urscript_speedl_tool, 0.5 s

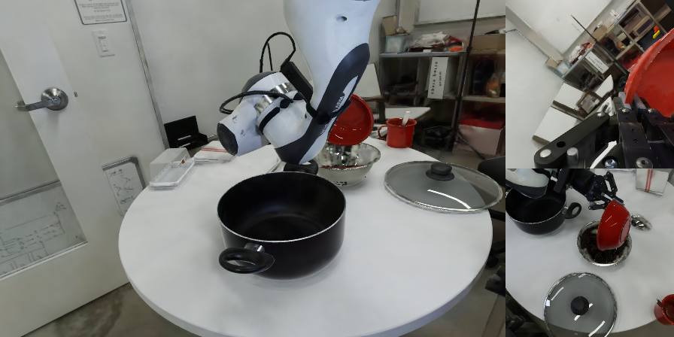R 168 183 771, 71 0 70, 48 72 -50, 5. Camera 400, -5 42 91, 99 12 0

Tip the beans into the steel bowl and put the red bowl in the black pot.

speedl(in_tool([0.023, -0.053, 0.077, -0.59, -0.60, -0.20]), a=5)
rq_move(255)
